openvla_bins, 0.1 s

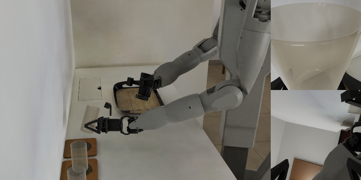R 29 -8 1542, -30 14 -94, -21 96 20, 89. L -214 159 1443, -100 0 4, 4 2 100, 65. Base. Camera 813, 0 -93 -38

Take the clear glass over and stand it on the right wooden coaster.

128 128 128 128 128 128 254 123 135 129 139 124 120 142 128 128 128
